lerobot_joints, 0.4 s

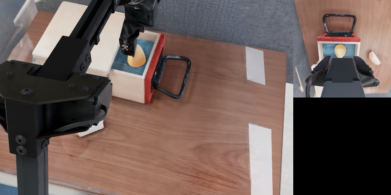R joints 1 30 -21 2 81 92, 419 8 131, -1 -1 -100, -100 1 1, 50. Camera 13 -118 612, 51 13 -85, 25 -97 0
{"j1.pos": 0.6, "j2.pos": 29.6, "j3.pos": -21.0, "j4.pos": 2.5, "j5.pos": 80.9, "j6.pos": 92.1, "grip.pos": 97}

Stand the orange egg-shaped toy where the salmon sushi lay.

{"j1.pos": 0.0, "j2.pos": 29.7, "j3.pos": -21.0, "j4.pos": 2.9, "j5.pos": 80.7, "j6.pos": 91.8, "grip.pos": 100}
